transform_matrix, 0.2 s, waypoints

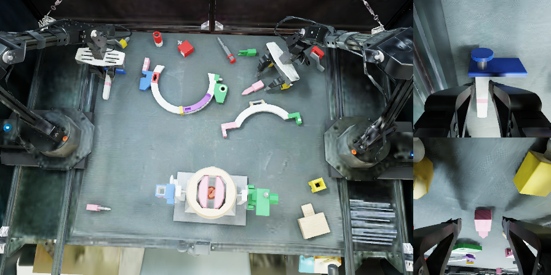R 227 -177 21, -25 44 -86, -86 -52 -1, 50. L 222 348 19, -12 0 -99, -8 -100 0, 16. Camera -254 -10 1008, 27 1 -96, 4 -100 0
right matrix: 0.451 -0.856 -0.253 0.227 -0.734 -0.517 0.441 -0.177 -0.508 -0.014 -0.861 0.021; gripper: 0.050
left matrix: 0.990 -0.078 -0.115 0.222 -0.078 -0.997 0.004 0.348 -0.115 0.005 -0.993 0.019; gripper: 0.016

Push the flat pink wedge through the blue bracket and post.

right matrix: 0.445 -0.855 -0.267 0.224 -0.737 -0.519 0.433 -0.178 -0.509 0.004 -0.861 0.015
left matrix: 0.990 -0.079 -0.116 0.222 -0.079 -0.997 0.004 0.348 -0.116 0.005 -0.993 0.019; gripper: 0.000
